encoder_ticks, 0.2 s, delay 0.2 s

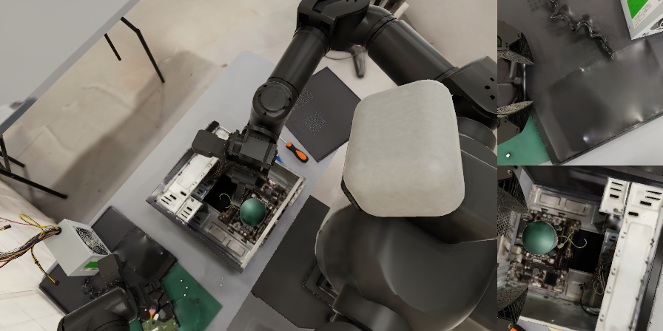R joints -94 -25 97 -119 -168 9 -81, 314 29 254, 8 2 -100, 24 -97 0, 92. L joints -67 65 -91 -80 69 55 -11, 415 444 19, 11 -6 -99, -45 -89 0, 51. Camera 179 203 985, 20 -29 -93, -82 -57 0
980,1768,3156,696,133,2150,1123,92,1289,2787,1011,1134,2836,2672,1921,51

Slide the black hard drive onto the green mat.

980,1768,3156,696,133,2150,1123,92,1269,2764,992,1155,2821,2744,1902,50
